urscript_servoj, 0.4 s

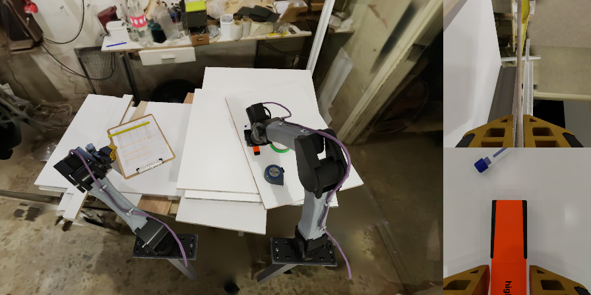R joints 22 110 72 -25 8 12, 422 -79 46, 46 4 -88, 15 -99 3, 25. L joints 56 159 94 24 86 -51, 410 543 -44, 86 -51 -5, 6 1 100, 3. Camera -162 37 849, 56 2 -83, 4 -100 0
servoj([0.3912, 1.9251, 1.2561, -0.4367, 0.1391, 0.2046]) # right
rq_move(187) # right
servoj([0.9743, 2.7764, 1.6404, 0.4187, 1.4962, -0.8976]) # left
rq_move(246) # left

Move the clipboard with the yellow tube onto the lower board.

servoj([0.3926, 1.9323, 1.2539, -0.4540, 0.1326, 0.1996]) # right
rq_move(141) # right
servoj([0.9868, 3.0341, 1.8249, 0.5310, 1.4916, -0.9175]) # left
rq_move(255) # left
